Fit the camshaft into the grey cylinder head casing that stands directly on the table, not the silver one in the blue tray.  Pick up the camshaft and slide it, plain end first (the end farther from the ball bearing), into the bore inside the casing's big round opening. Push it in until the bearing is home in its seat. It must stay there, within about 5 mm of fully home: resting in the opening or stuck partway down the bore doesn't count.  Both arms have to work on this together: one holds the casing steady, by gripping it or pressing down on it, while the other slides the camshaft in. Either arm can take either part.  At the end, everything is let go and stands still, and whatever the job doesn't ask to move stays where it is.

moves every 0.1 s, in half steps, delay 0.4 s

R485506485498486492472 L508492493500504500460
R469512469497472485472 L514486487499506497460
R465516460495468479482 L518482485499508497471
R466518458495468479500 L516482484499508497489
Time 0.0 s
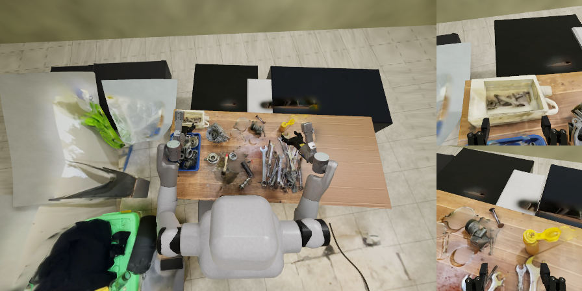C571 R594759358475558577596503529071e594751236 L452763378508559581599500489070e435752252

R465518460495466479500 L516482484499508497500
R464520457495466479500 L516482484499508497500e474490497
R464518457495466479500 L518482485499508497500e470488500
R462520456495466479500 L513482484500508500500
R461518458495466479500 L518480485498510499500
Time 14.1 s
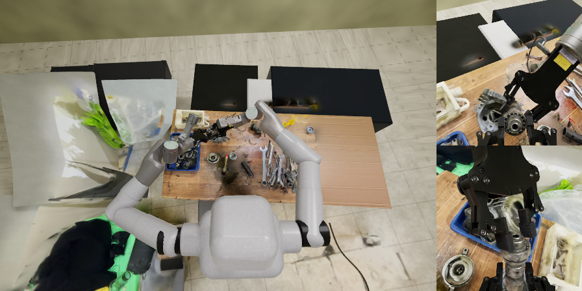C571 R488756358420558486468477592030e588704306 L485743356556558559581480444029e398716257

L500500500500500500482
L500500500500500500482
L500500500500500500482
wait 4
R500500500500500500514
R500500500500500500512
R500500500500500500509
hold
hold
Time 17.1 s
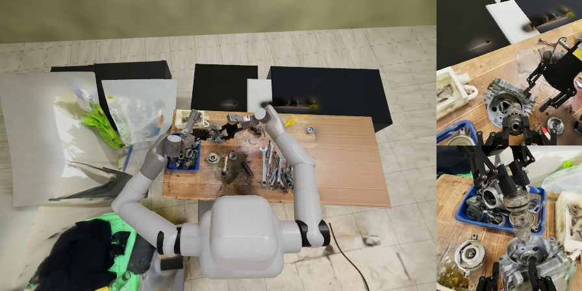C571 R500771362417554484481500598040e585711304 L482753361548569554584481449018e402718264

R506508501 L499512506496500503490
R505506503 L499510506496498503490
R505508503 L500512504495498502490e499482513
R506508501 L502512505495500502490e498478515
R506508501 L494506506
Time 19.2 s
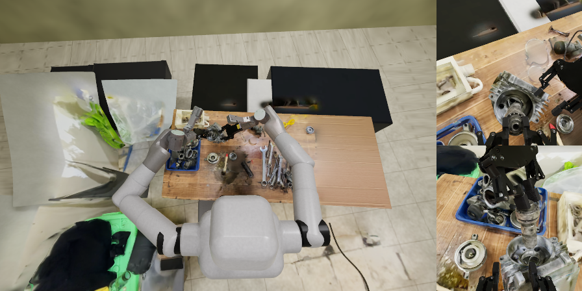C571 R499772362417553483480500598040e583710304 L481761364544575549586481452018e404714270

R506508501 L503514504
R506508501 L507514504
R506508501 L508516502
R506508501 L509516500
R506508501 L507516499
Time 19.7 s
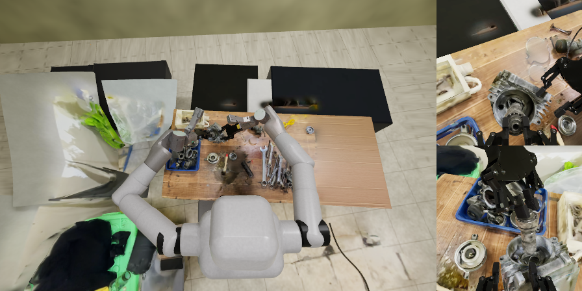C571 R499772362417553483480500598040e583710304 L482764365544575549586481452018e404714271

R506508501 L506516501
R506508501 L506516501
R506508501 L508516502
R506508501 L508516502
R506508501 L506516501
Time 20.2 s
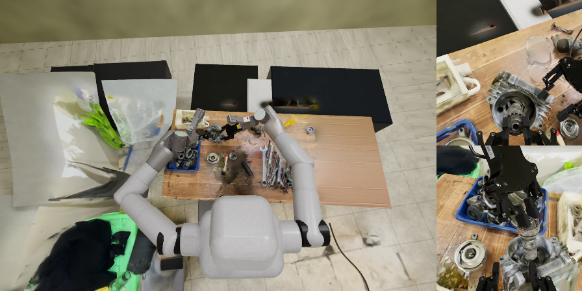C571 R499772362417553483480500598040e583710304 L483768366544575549586481452018e405715272

R506508501 L507516499
R506508501 L509516500
R506508501 L508516502
R506508501 L508516502
R506508501 L506516501
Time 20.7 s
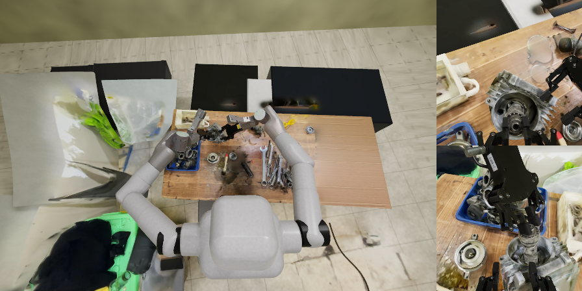C571 R499772362417553483480500598040e583710304 L484771366544575549586481452018e407716273

R506508501 L507516499
R506508501 L506516501
R506508501 L509516500
R506508501 L509516500
R506508501 L509516500
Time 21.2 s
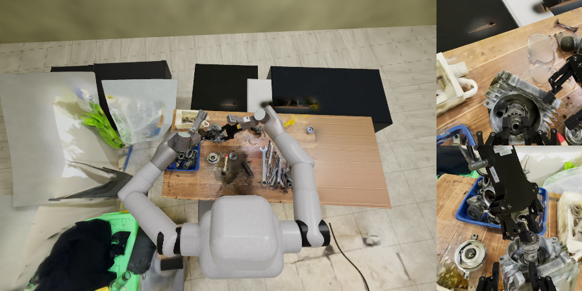C571 R499772362417553483480500598040e583710304 L486774367544575549586481452018e408718274

R506508501 L506518501
R506508501 L506516501
R506508501 L506516501
R506508501 L506512501
R506508501 L505508498
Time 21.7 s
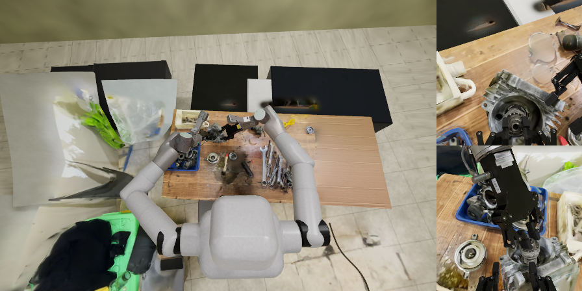C571 R499772362417553483480500598040e583710304 L487778368544575549586481452018e409719274

R506508501 L505504498
R506508501 L503504499
R506508501 L503506499
R506508501 L503506499
R506508501 L505506498
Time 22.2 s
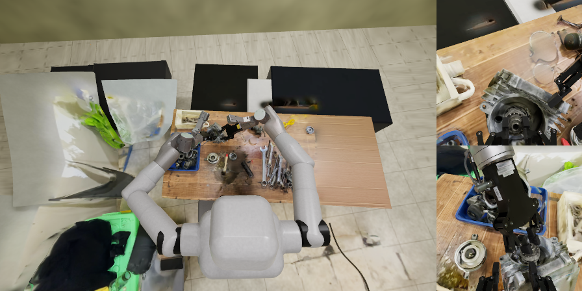C571 R499772362417553483480500598040e583710304 L488780368544575549586480452018e410720275

R506508501 L504506500
R506508501 L504506500
R506508501 L504506500
R506508501 L505508498
R506508501 L505510498
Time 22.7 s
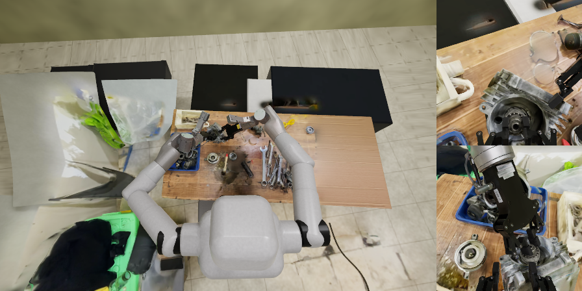C571 R499772362417553483480500598040e583710304 L488781369544575549586481452018e411720275

R506508501 L500500500
R504508500 L500500500
R505508498
R505508498
R505508498
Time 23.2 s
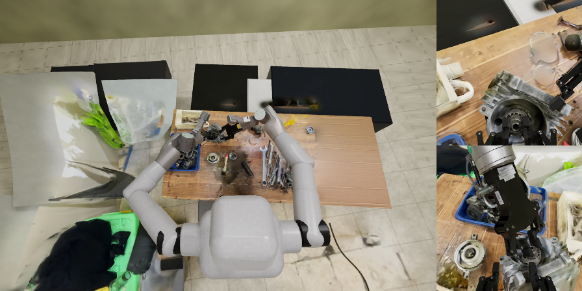C571 R500772362417553483480500598040e583710304 L488781369545575549586481452018e411720275

R505508498 L503502495
R505508498 L504504489502500501490
R504506500 L504504489
R504506500 L505502491
R504508500 L506500497
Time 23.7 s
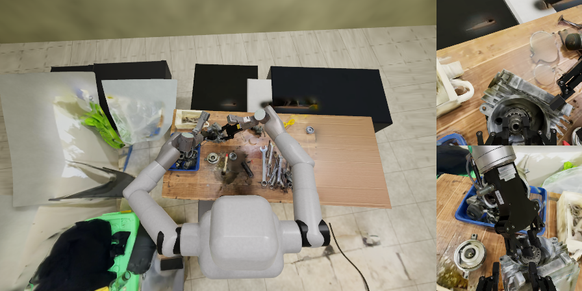C571 R500772362417553483480500598040e583710304 L488781369544575549586481452018e411720275

R504508500 L504502500
R505506498 L504500502
R505506498 L501502503
R505506498 L497502501
R503506499 L496504500
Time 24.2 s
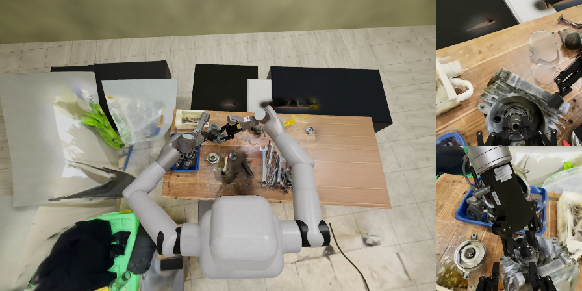C571 R500772362417553483480500598040e583710304 L489781369544575550586481452018e411721275

R503506499 L495504497
R504506500 L496504495
R504506500 L497504494
R503506499 L501504494
R503506499 L503504495
